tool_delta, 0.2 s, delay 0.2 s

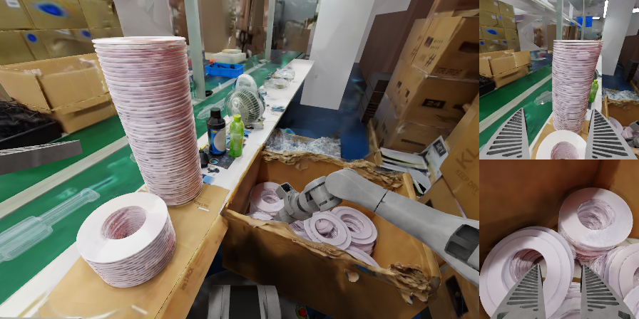R 162 691 506, -22 90 38, 87 1 49, 75. L -304 158 238, 1 36 93, 100 -2 0, 119. Base. Camera 543, 1 59 81, 100 -2 0

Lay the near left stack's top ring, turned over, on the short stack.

R498498507500500500501 L500500500500500500499 B500500500
